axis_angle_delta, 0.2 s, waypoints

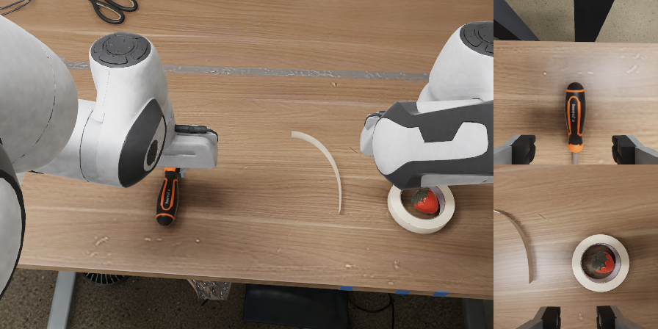R 411 -233 171, 0 -1 -100, -9 -100 1, 27. L 400 185 142, 0 0 -100, 0 100 0, 59. Camera -7 19 869, 50 2 -86, 5 -100 0

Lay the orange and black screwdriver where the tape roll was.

right rotation: 0.45 -0.08 0.89 0.1; gripper: 2.7
left position: 0.1 0.0 -0.2; rotation: 0.50 0.63 -0.59 0.2; gripper: 6.0
